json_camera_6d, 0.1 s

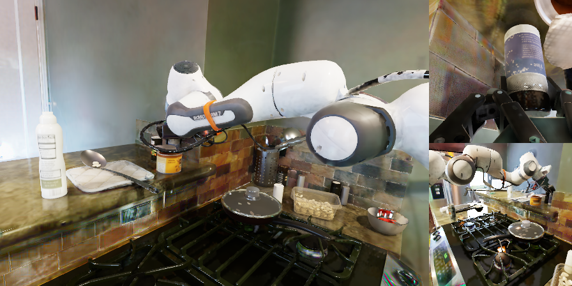R -155 -8 935, -23 59 77, -96 1 -29, 46. Camera 447, 8 -98 -21
{"arm": {"position": [-0.155, -0.008, 0.935], "rotation": [0.178, 0.808, -0.561, -0.957, 0.009, -0.292], "gripper": 0.046}}

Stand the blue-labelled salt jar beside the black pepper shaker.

{"arm": {"position": [-0.156, -0.004, 0.938], "rotation": [0.161, 0.815, -0.557, -0.957, -0.009, -0.289], "gripper": 0.005}}
